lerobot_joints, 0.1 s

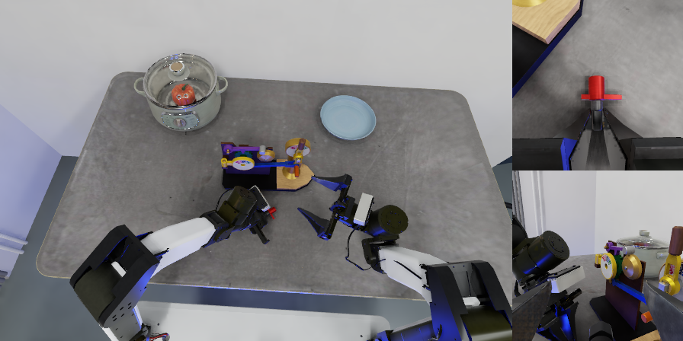R joints 9 97 29 78 -58 6, 334 -101 186, 39 92 7, 92 -39 0, 87. L joints -39 108 55 2 9 15, 330 3 13, 36 -51 -78, -83 -56 -1, 10. Camera 67 23 820, 46 1 -89, 5 -100 1
{"right_j1.pos": 8.8, "right_j2.pos": 97.4, "right_j3.pos": 29.3, "right_j4.pos": 77.7, "right_j5.pos": -58.4, "right_j6.pos": 6.0, "right_grip.pos": 99, "left_j1.pos": -38.7, "left_j2.pos": 107.5, "left_j3.pos": 54.6, "left_j4.pos": 1.8, "left_j5.pos": 9.4, "left_j6.pos": 14.7, "left_grip.pos": 11}

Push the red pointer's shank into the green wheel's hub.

{"right_j1.pos": 8.8, "right_j2.pos": 97.4, "right_j3.pos": 29.3, "right_j4.pos": 77.7, "right_j5.pos": -58.4, "right_j6.pos": 6.0, "right_grip.pos": 100, "left_j1.pos": -38.8, "left_j2.pos": 106.3, "left_j3.pos": 55.1, "left_j4.pos": -0.2, "left_j5.pos": 9.2, "left_j6.pos": 14.4, "left_grip.pos": 0}
